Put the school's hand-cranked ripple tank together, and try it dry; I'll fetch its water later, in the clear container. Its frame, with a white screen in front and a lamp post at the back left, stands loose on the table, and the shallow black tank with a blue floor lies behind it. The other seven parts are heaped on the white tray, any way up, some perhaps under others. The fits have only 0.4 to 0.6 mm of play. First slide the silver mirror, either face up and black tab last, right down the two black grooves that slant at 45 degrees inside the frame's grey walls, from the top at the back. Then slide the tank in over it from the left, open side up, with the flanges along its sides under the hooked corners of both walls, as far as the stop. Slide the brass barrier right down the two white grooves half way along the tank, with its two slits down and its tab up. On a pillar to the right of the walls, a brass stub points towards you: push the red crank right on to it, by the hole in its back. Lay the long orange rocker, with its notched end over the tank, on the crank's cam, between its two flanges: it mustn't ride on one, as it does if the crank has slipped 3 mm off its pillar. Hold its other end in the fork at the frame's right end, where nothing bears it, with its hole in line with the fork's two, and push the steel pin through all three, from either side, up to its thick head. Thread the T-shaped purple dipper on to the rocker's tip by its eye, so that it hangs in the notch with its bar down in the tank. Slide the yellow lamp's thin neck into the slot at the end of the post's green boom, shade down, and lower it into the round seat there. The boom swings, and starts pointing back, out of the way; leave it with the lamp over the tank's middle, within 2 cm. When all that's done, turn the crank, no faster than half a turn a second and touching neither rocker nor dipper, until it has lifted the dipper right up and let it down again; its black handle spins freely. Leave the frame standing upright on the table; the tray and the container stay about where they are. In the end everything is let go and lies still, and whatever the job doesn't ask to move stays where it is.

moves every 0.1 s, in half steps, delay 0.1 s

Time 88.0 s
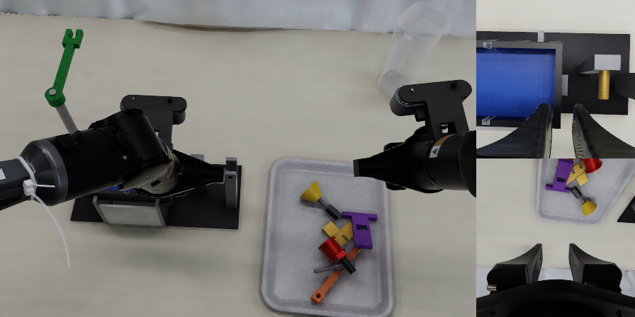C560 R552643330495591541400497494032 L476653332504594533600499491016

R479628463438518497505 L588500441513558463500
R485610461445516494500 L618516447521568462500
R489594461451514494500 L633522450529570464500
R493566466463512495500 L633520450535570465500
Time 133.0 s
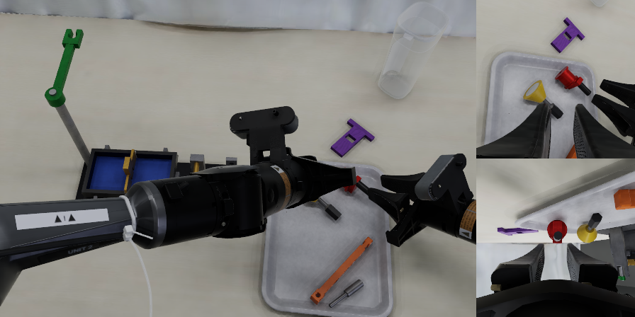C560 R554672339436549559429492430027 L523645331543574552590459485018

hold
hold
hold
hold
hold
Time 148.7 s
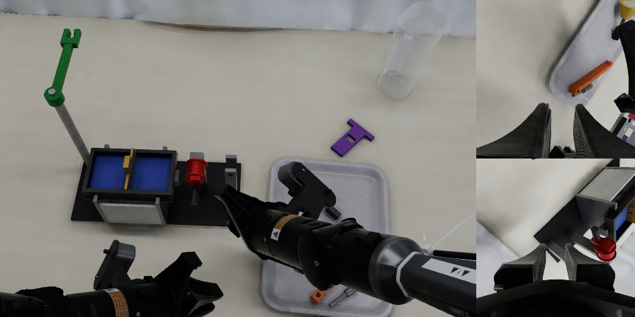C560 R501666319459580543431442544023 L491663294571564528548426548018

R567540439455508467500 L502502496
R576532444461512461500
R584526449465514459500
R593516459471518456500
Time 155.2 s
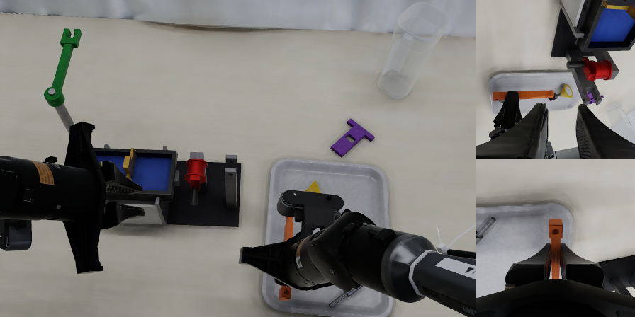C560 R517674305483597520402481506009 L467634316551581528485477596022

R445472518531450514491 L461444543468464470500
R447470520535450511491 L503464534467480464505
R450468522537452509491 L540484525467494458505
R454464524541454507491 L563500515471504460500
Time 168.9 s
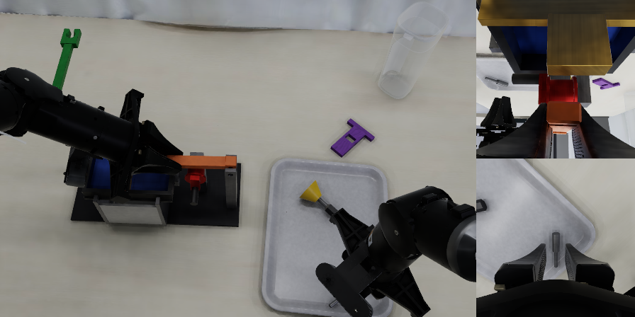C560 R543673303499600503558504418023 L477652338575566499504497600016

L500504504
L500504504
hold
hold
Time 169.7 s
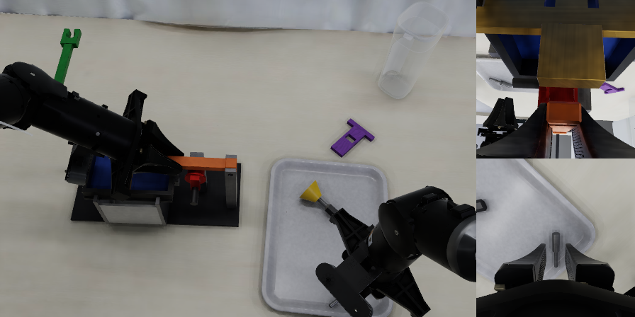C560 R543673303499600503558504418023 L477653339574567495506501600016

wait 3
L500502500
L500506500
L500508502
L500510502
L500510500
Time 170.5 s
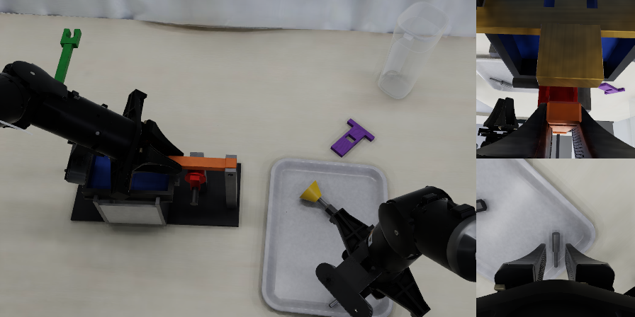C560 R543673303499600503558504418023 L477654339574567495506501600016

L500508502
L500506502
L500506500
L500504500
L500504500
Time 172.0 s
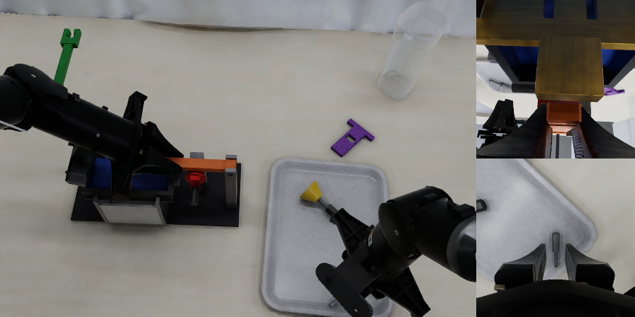C560 R544673303499600503558503418023 L477655339574567495506501600016

R498542500
R496548502
R496538502
R496528504
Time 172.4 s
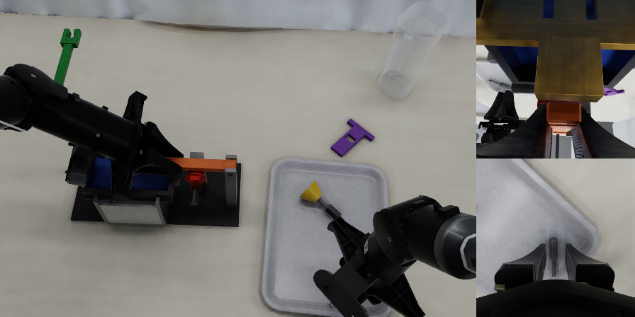C560 R544680302499600502558502418023 L477655339574567495506501600016

R498518504
R498512502
R498508502
R500504500
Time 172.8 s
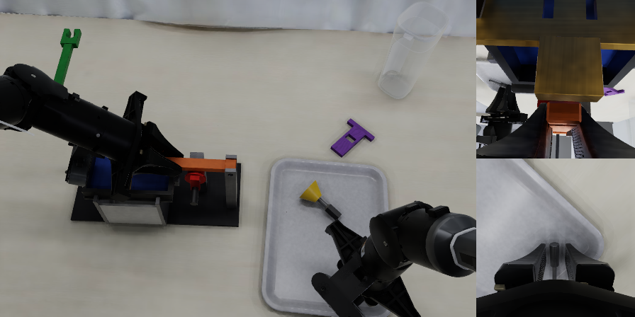C560 R544683303499600503558503418023 L477655339574567495506501600016

hold
hold
hold
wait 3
R500500500498502498477
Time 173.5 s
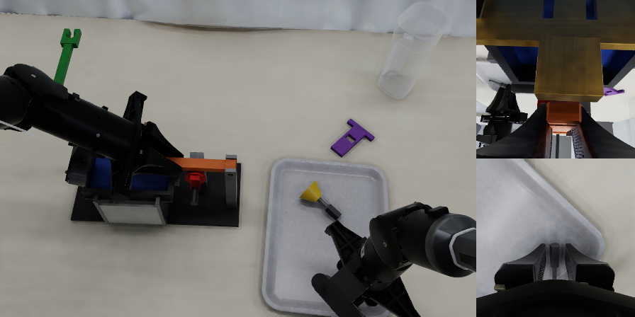C560 R544683303499600503558503419023 L477655339574567495506501600016

R500500500498502498477
R498500502500502500489
R498500502500500500489
R498500502500500500489
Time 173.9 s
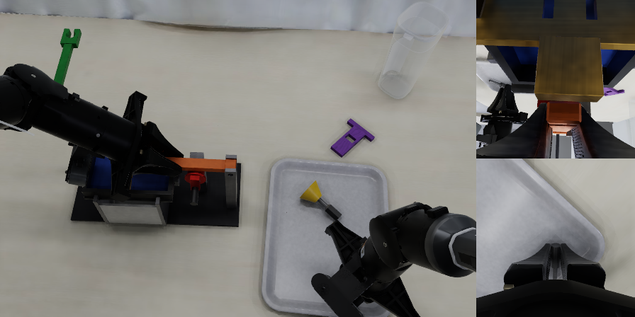C560 R544683303499600503557503418011 L477655339574567495506501600016

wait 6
R500488502
R500478502
R500462500
R500448500
R496428500502502502490
R494414500502504502490
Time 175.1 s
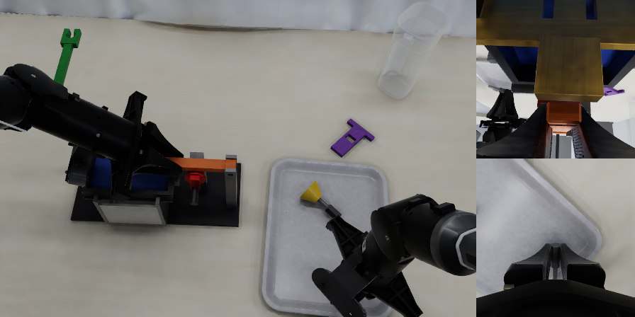C560 R543678303499600502557502418011 L477655339574567495506501600016

R478424504501530508490
R462442507501552514490
R451462510499570518490
R443470512498578520490
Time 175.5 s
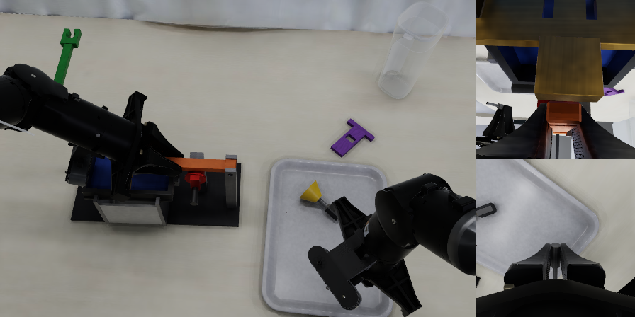C560 R540669305497600503543504410011 L477655339574567495506501600016

R443470512496578522490
R443472512494578523490
R441474511490578523490
R440474509488578523490
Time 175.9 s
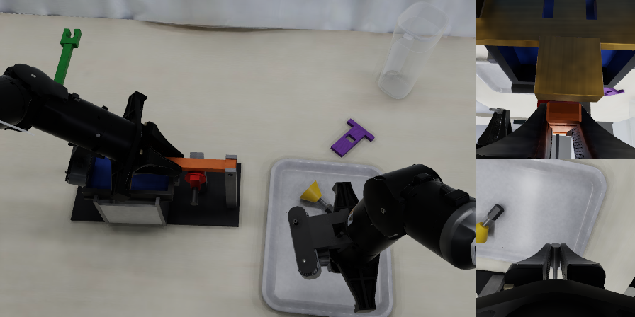C560 R532665307488599505502505400011 L477655339574567495506501600016

R439476511486578523490
R439476513484576523490
R437478515480576524490
R437476519478574526490
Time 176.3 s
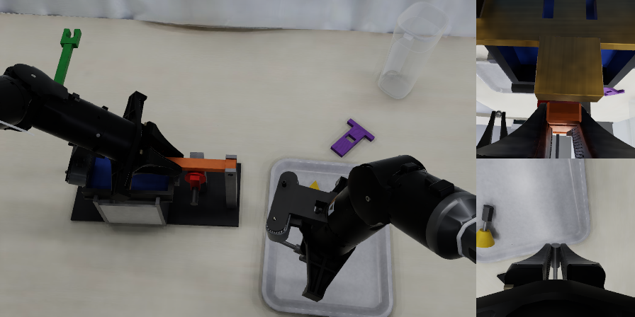C560 R523663309479598505460496408011 L477655339574567495506501600016

R437476519476574526490
R437476519476574526490
R435476519474574526490
R435474519472572526490
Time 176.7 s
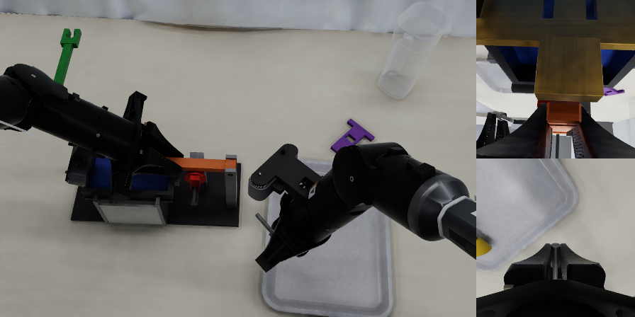C560 R514661312469595503429479433011 L477655339574567495506501600016

R435472521470570526490
R436472523470570524490
R438470523468570525490
R437470521466568525490
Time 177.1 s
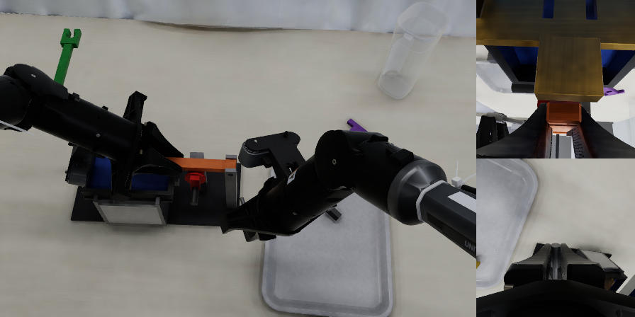C560 R505659314461592501414464465011 L477655339574567495506501600016

R454474524473552520490
R470478524483534515490
R486482521493516509490
R495486516498508506490
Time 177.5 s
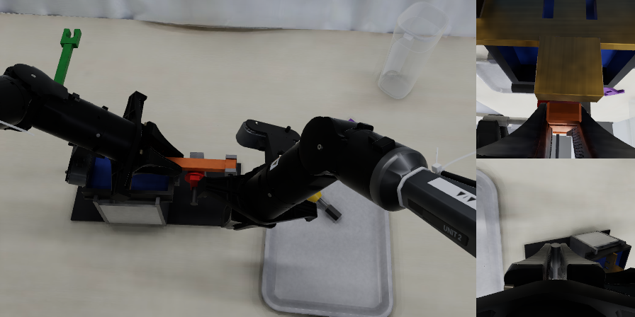C560 R497657318453588501412453500011 L477655339574567495506501600016

R499486512
R500488506
R500486504
R500486504
R500488504
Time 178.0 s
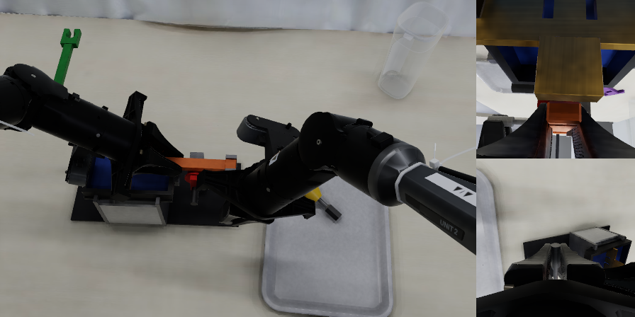C560 R497657319452588501412452503011 L477655339574567495506501600016

R498488504
R498490502
R498490502
R500492500
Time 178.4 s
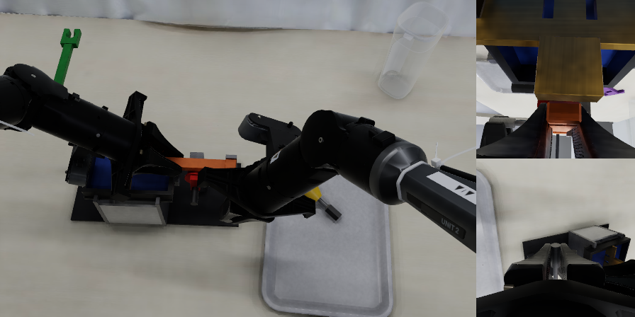C560 R496656319451587502413451504011 L477655339574567495506501600016

R500494500
hold
hold
hold
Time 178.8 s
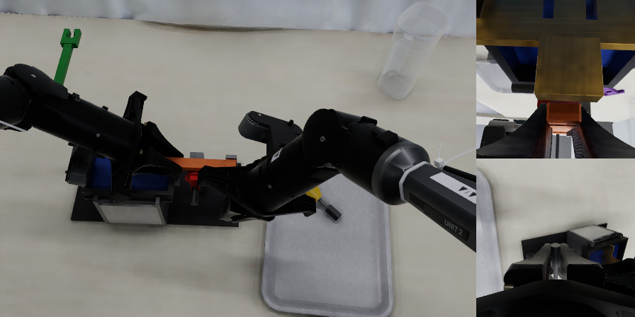C560 R496655320451587502413451503011 L477655339574567495506501600016

hold
R500500506
R501502512500498498490
R501502510
R500506506
R502512500
R504514500
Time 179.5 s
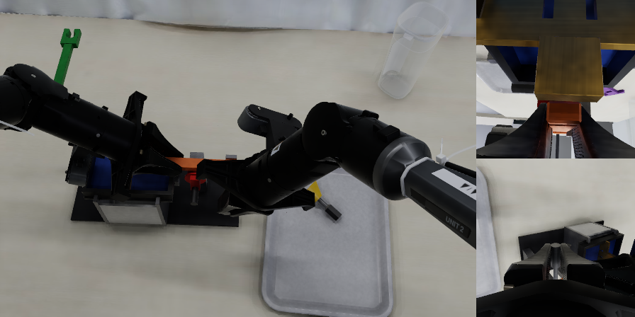C560 R496654321450586503414450502011 L477655339574567495506501600016

R504514500
R504514500
R504512500
R502506500
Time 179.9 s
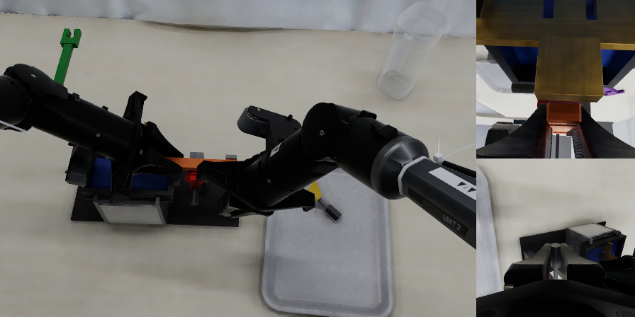C560 R496655321451587502413451502011 L477655339574567495506501600016

hold
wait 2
R500500502
R498500502
R500502506
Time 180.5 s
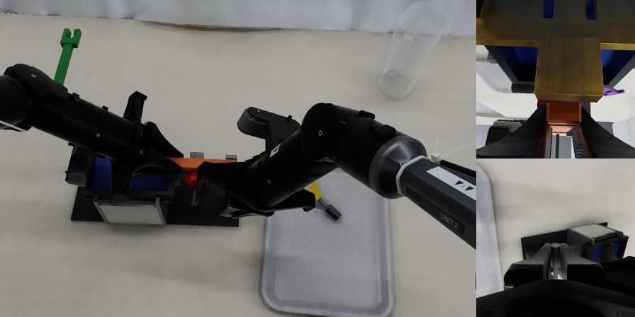C560 R496655321451587502413451502011 L477655339574567495506501600016

R501502508
R501500510
R501500510
R501498512
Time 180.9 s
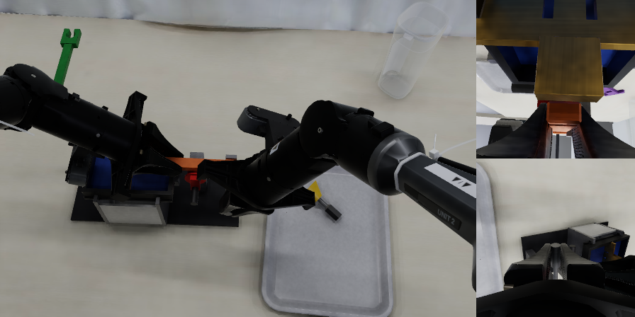C560 R496656322451587501413451502011 L477655339574567495506501600016

R501498514
R501500516
R502500520
R500500522
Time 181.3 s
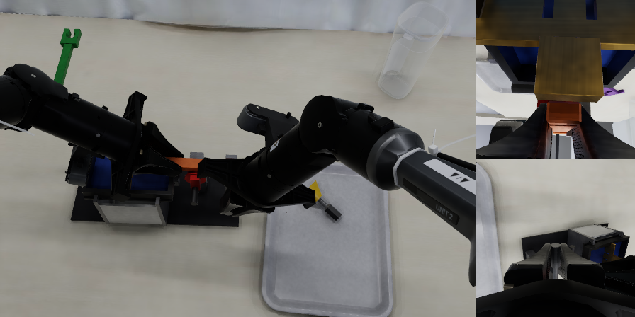C560 R497655322451587499413451503011 L477655339574567495506501600016

R500500526
R500500526506502502490
R500500524506504502490
R500500524508504501490
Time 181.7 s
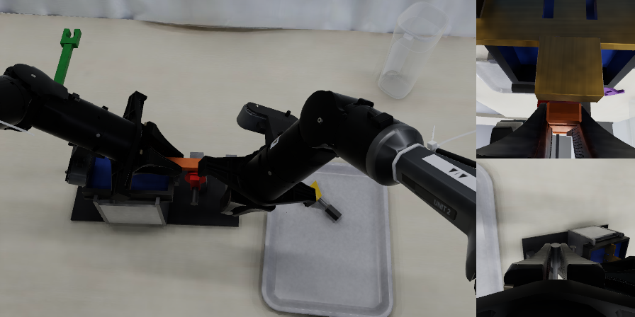C560 R497655322452587497412452502011 L477655339574567495506501600016

R500502524508504501490
R500502524508504501490
R500500526508504501490
R500500524508506501490
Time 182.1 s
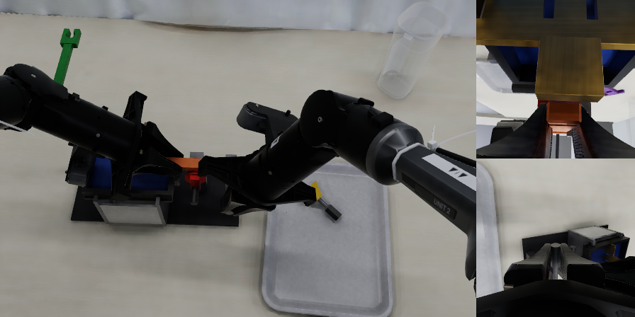C560 R497655322452587497412452502011 L477655339574567495505501600016

R500500520506506502490
R500500520506504502490
R499500516506504502490
R499500514
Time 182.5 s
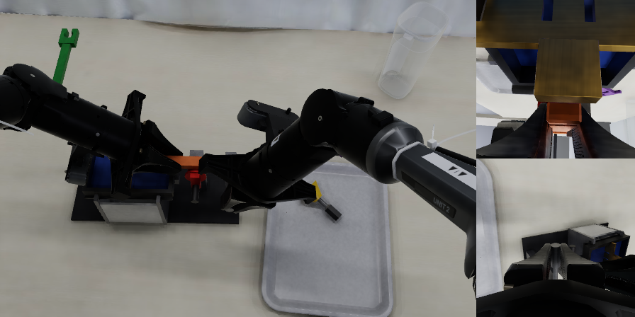C560 R497655324451587499413451502011 L477655340574567497504500600016

L502500496
L500500494
L500500494
R498498496 L504498494
R497498490500498502490 L506498494
R497498488 L504498494
R497498486500496500490 L504498496
R497498486 L504498494
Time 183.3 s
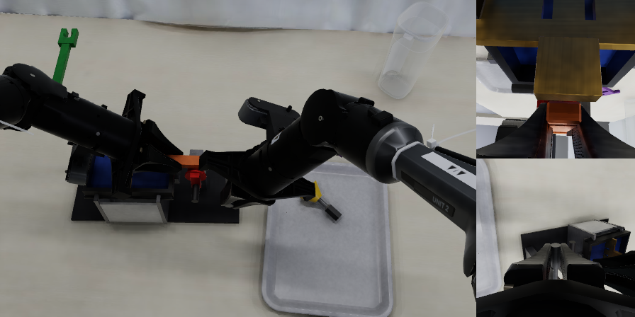C560 R497656325451587501413451502011 L477655340574567497504500600016

R497498486 L504498494
R497498486 L504498494
R497498486 L504498496
R499498490 L504498496
R502500494 L502498496
R502500494496496500490 L502498496
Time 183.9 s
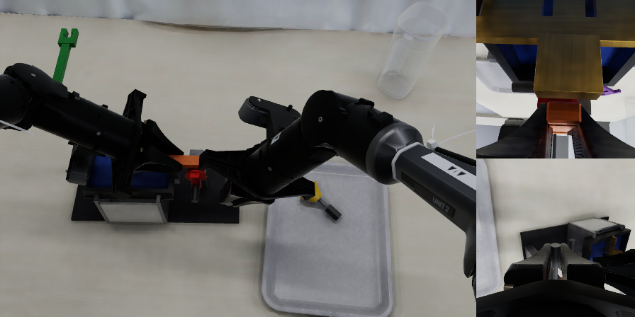C560 R497656325451587502413451502011 L477654340574567497504500600016

R502500496496494500490 L502498496
R502498498496496500490
R502498500
R500498498494498500490
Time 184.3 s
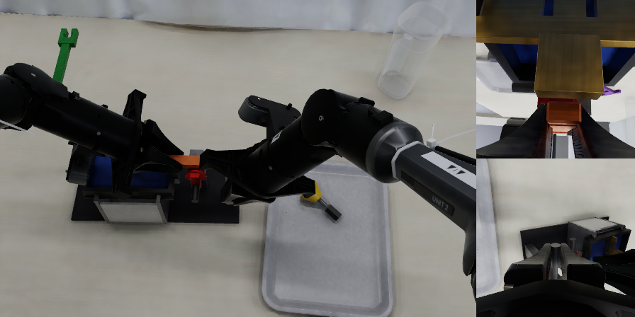C560 R497656326451587502413451500011 L477654340574567497504501600016

R500498494494498500490
R501498492494496498490
R501498490494496498490
R501498490494496500490
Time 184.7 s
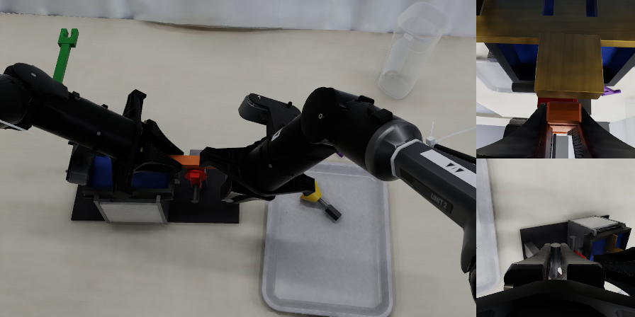C560 R497656327451587503413451500011 L477654340574567497504501600016

R501498490494498500490
R499498492
R500500494
hold
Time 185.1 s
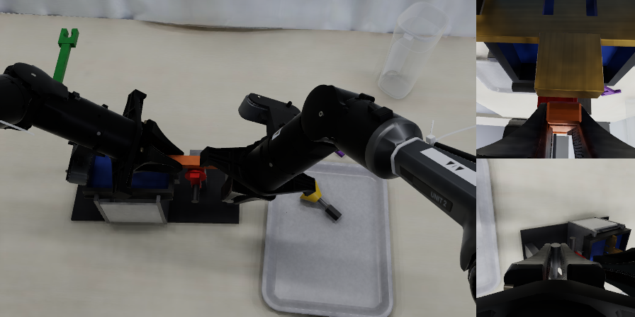C560 R497656326451587501413451500011 L477654340574567497504501600016

hold
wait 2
R500500506
R499500514
R500500520
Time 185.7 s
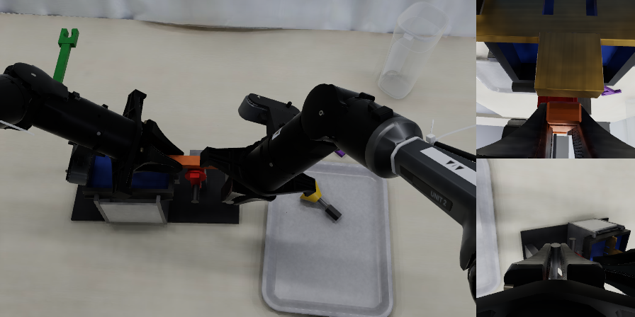C560 R497655326451587500413451501011 L477654340574567497504501600015

R500500524
R500500520
R501500516
R501500514
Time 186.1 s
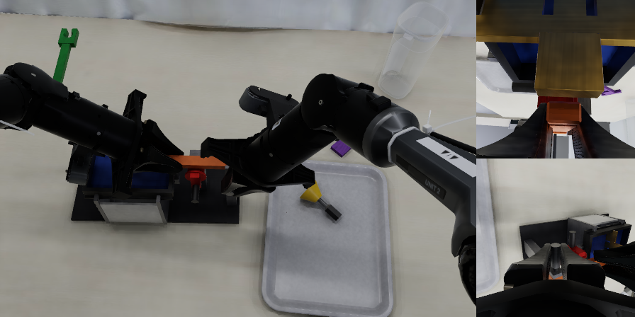C560 R497655329450587500413450501011 L477654340574567497504501600015

R501500514
R501500512
R501500508
R500500506
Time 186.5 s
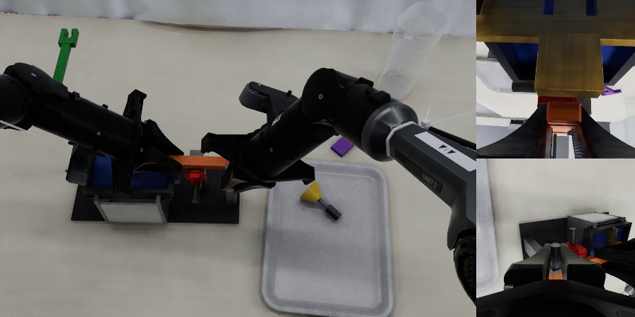C560 R497655331450587499413450502011 L477654340574567497504501600015

R500500504
R500500504
R500500504
R500500504
R500500504
R500500504
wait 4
R500500504502500500514 L500500500502500498514
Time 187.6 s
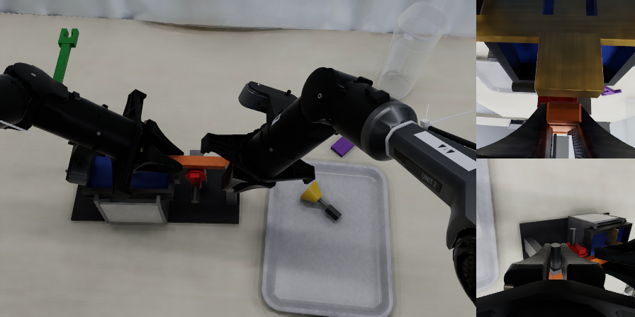C560 R497655331451587499413451501011 L477654340574567497504501600015

R500500504502500500510 L500500500502500498511
R500500502502500500508 L500502502502498500508
R502504494 L497502514502492502500
R501506490 L497502514500492502500
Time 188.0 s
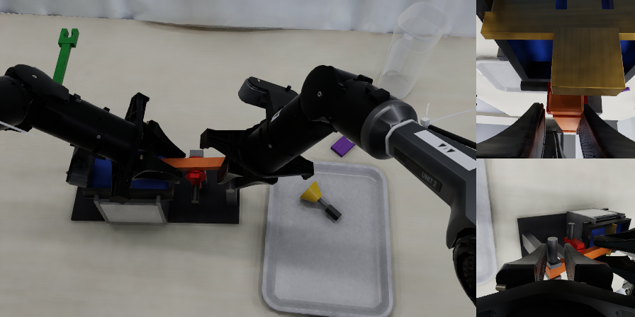C560 R497655332450587501413450501021 L478654338575566494508500600026

R501506490 L497502512500492500500
R501506490 L497502512502494500500
R501506492 L497502512502494502500
R501506492 L495502510
R501504492 L495502510
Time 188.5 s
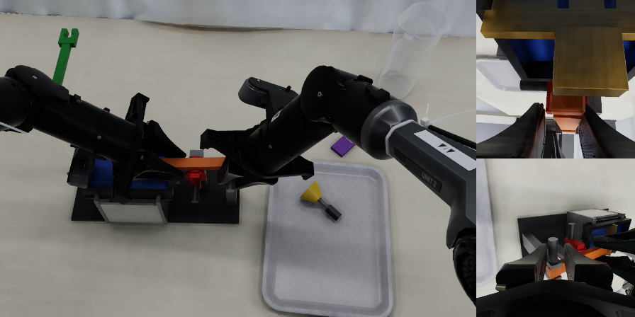C560 R497655332450587501413450500021 L478654338575566494507501600026

R502502494 L495502508
R500502496 L496502506
L496500506
L496500504
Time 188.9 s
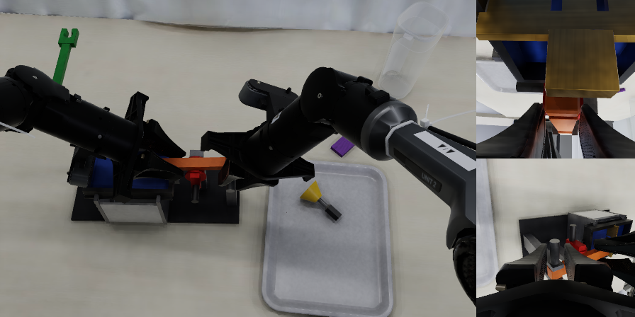C560 R497655332451587501413451501021 L478654338575567496506500600026

hold
hold
R506488500 L488492503
R512478499 L478484502
R522458500 L464470503
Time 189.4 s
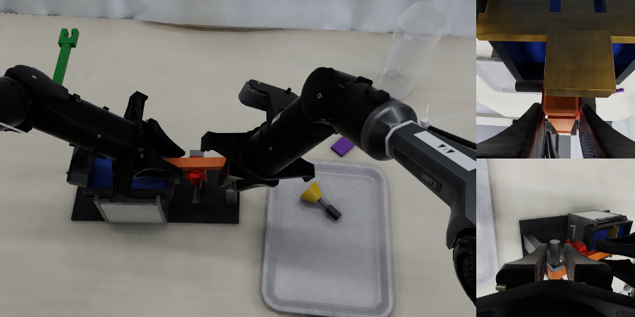C560 R497655331451587500413451500021 L477654339574567497505500600026

R532438504 L456460497
R544456529502512496500 L489464491506510500500
R554482550501520490500 L527474490512516499500
R576512574498532480505 L569478483522524498500
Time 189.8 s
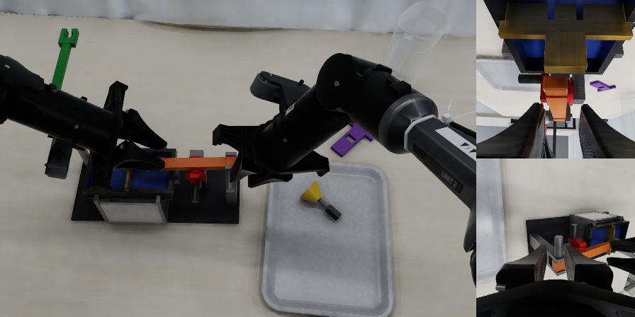C560 R502650332453588499412453502021 L472649340574567498505498600026

R593530589496542474505 L592480477530530498500
R606546594493550466507 L602476476536532497500
R608554594491554463500 L604474476538530495500
R609558592493556462505 L602474474538528495500
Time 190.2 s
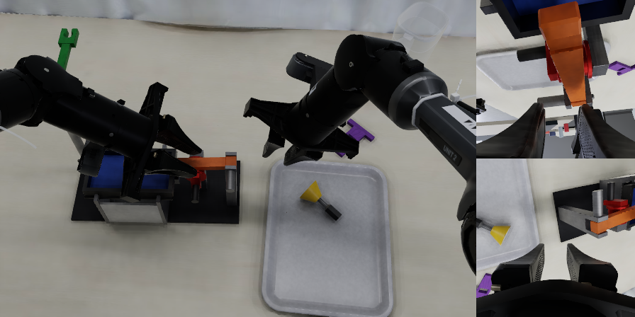C560 R516656344467594505408467522028 L486647335574568495520485597026

R611558588495558462500 L602476474540526495500
R615556585499560462506 L598492494546520500500
R619552585503560462505 L595506513553512506500
R606542574505554465505 L587520531557504510500
